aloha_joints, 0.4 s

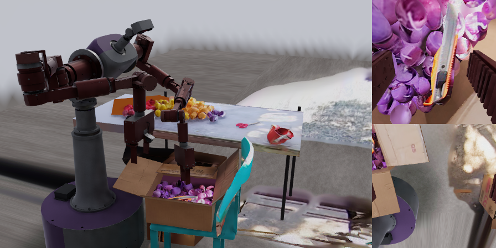R joints 54 30 -4 -110 94 94 51, 381 -410 122, -1 -3 -100, -1 -100 3, 92. L joints -23 106 6 -61 -65 68 -120, 463 -136 -108, 13 -19 -97, 61 -76 23, 56. Camera 1006 -1613 738, -32 88 -34, 94 34 0
[-0.407, 1.851, 0.103, -1.070, -1.127, 1.187, -2.101, 0.61, 0.946, 0.525, -0.066, -1.926, 1.648, 1.635, 0.888, 1.00]

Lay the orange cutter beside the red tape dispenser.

[-0.330, 1.963, 0.194, -0.953, -1.067, 1.080, -2.124, 0.62, 0.946, 0.530, -0.065, -1.930, 1.648, 1.635, 0.894, 1.00]
